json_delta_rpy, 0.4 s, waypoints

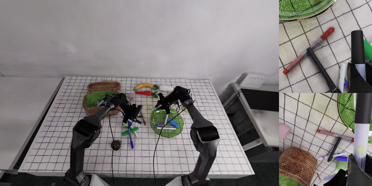R 411 -132 153, 10 45 -89, -89 -37 -28, 14. L 353 25 89, -13 -39 -91, -91 41 -5, 15. Camera -65 10 894, 63 -2 -78, 1 -100 3

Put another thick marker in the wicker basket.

{"right": {"position": {"x": -0.1, "y": 0.0, "z": 0.2}, "rotation": {"roll": -0.2, "pitch": 0.0, "yaw": 0.0}, "grip": 0.00}, "left": {"position": {"x": 2.6, "y": 5.4, "z": 8.0}, "rotation": {"roll": 0.5, "pitch": -0.6, "yaw": 0.5}, "grip": 0.00}}
